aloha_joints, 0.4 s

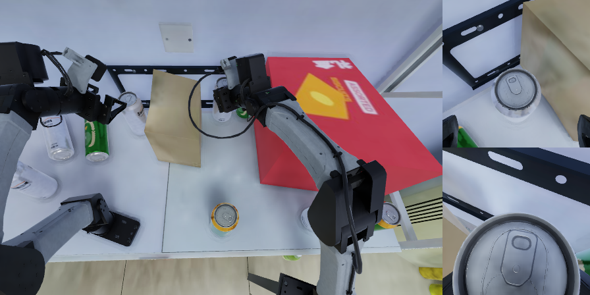R joints 41 128 113 -27 -5 -4, 453 103 157, 50 55 -67, 74 -68 0, 66. L joints 29 58 55 -47 28 29, 274 370 222, 72 -15 -67, -19 -98 1, 92. Camera 7 0 693, 44 9 -89, 32 -95 6
[0.501, 1.008, 0.963, -0.829, 0.496, 0.514, 0.93, 0.720, 2.233, 1.964, -0.468, -0.083, -0.075, 0.68]

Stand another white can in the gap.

[0.553, 1.061, 0.920, -0.820, 0.575, 0.618, 0.93, 0.722, 2.240, 1.987, -0.469, -0.154, -0.085, 0.26]
